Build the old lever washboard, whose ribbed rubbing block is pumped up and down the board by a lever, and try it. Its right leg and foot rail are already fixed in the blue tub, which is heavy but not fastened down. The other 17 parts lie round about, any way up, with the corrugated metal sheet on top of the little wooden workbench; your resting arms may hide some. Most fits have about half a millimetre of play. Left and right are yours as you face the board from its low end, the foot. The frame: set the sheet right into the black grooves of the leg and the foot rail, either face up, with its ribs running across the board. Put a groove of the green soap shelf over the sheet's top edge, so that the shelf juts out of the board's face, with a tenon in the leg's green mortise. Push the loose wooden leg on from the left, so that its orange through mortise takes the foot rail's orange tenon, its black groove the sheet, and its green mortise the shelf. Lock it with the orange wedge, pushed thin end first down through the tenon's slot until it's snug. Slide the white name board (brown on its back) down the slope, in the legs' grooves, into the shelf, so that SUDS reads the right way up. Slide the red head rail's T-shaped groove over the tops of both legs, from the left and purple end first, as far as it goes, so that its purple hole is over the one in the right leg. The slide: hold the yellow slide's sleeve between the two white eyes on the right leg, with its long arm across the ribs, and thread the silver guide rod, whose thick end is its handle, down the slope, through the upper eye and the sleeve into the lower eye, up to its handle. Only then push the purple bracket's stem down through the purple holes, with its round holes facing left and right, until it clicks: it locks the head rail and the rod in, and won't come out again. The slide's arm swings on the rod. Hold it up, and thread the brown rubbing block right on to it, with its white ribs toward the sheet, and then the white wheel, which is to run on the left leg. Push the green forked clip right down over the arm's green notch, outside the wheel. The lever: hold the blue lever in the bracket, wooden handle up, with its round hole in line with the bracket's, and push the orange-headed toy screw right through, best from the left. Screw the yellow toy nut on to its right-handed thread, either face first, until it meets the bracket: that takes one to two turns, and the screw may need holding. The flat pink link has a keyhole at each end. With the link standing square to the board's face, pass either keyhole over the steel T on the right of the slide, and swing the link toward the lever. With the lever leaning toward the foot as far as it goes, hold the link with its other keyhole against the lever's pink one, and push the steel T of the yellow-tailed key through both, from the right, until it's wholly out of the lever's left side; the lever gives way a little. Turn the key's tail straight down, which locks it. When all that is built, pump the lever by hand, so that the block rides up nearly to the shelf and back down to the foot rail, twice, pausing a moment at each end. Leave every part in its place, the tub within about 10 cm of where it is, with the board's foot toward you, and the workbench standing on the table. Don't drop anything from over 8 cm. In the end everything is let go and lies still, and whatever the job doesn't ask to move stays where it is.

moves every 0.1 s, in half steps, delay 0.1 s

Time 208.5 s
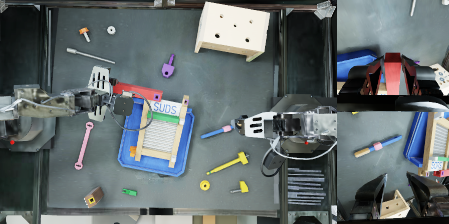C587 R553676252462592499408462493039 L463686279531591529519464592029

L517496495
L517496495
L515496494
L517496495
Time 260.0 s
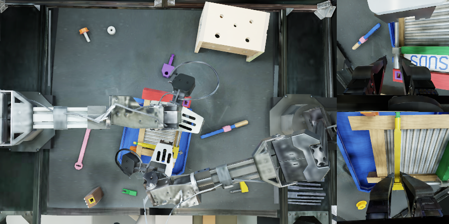C587 R502695229510593535518464591010 L515680254534594501411532533021

L529468560505494491500
L529464565504494488500
L527472568506492487500
L518486566505492491500
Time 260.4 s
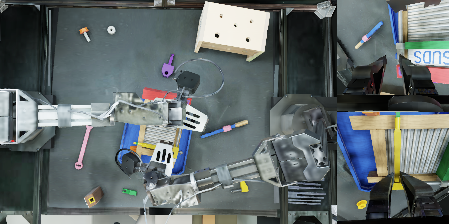C587 R503695229510593535518464592010 L519677258537593501412535533020

L507502545503494497500
L506502533
L506502531
L503502531
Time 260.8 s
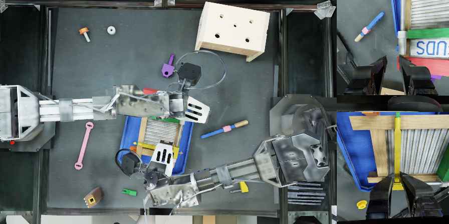C587 R503695229510593535518464592010 L520678261538592502412536533020

L502502530
L500498526
L500496526
L500494526
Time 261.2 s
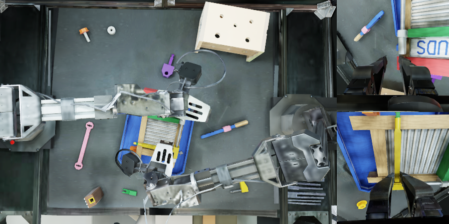C587 R503695229510593535518464592010 L520679261538592502412535533020

L500494526
L499494523
L500494516
L501494506
